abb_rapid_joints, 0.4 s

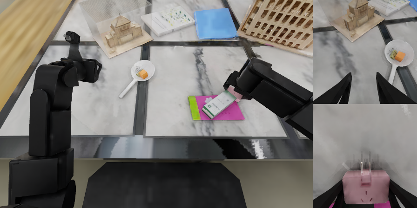R joints -37 36 53 -86 -57 -73 73, 565 -306 18, 13 -10 -99, -59 -81 1, 65. L joints 10 -14 4 108 20 -8 -64, 591 255 153, 81 -14 -56, -17 -99 0, 41. Torso joints 269. Base. Camera 220 25 515, 50 1 -86, 1 -100 -1
T_ROB_R: MoveAbsJ [-37.3,35.8,52.6,-86.2,-57.4,-73.4,72.6], vmax, fine, tool0;
T_ROB_R: g_MoveTo 64.6;
T_ROB_L: MoveAbsJ [10.5,-14.3,4.4,108.1,19.9,-8.1,-63.7], vmax, fine, tool0;
T_ROB_L: g_MoveTo 41.2;
Set_torso [268.7];
Set_base [0.0,0.0,0.0];

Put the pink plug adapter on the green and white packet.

T_ROB_R: MoveAbsJ [-42.2,39.1,58.4,-92.0,-57.0,-80.1,80.4], vmax, fine, tool0;
T_ROB_R: g_MoveTo 58.2;
T_ROB_L: g_MoveTo 41.9;
